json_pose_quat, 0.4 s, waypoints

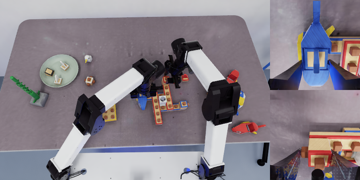R 421 -159 59, -3 27 -96, -100 -10 0, 42. L 325 -38 63, 0 0 -100, 10 -99 0, 40. Camera 2 5 866, 41 -1 -91, 0 -100 1
{"right": {"position": [0.421, -0.159, 0.059], "rotation": [0.091, -0.733, 0.666, 0.100], "gripper": 0.042}, "left": {"position": [0.325, -0.038, 0.063], "rotation": [0.002, -0.999, -0.052, 0.002], "gripper": 0.040}}

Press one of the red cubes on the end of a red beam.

{"right": {"position": [0.418, -0.168, 0.043], "rotation": [0.062, -0.735, 0.670, 0.091], "gripper": 0.000}, "left": {"position": [0.322, -0.035, 0.048], "rotation": [0.015, -0.998, -0.050, 0.018], "gripper": 0.000}}
